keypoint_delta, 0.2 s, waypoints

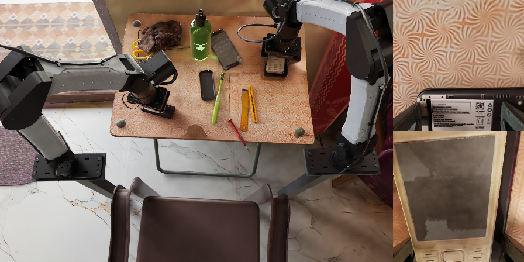R 249 861 559, 1 100 -2, 99 -1 -16, 71. L -148 860 412, 5 98 19, 95 1 -30, 66. Camera 886, -1 94 34, 100 2 0

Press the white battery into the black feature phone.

R498499499495500503503501500 L500500500504500498496500501
